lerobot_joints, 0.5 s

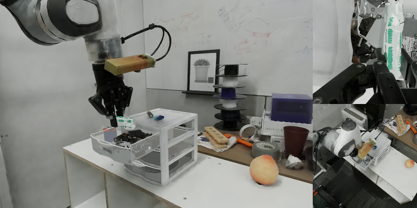R joints -11 3 12 -129 -1 139 -91, 558 18 191, 12 1 -99, -99 -4 -12, 22. Camera 230 -414 339, 74 64 -19, 65 -76 -4
{"j1.pos": -10.7, "j2.pos": 2.5, "j3.pos": 12.5, "j4.pos": -129.4, "j5.pos": -0.5, "j6.pos": 139.2, "j7.pos": -90.6, "grip.pos": 25}

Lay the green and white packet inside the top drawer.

{"j1.pos": -9.8, "j2.pos": 7.6, "j3.pos": 12.6, "j4.pos": -131.5, "j5.pos": -3.4, "j6.pos": 146.8, "j7.pos": -86.3, "grip.pos": 0}
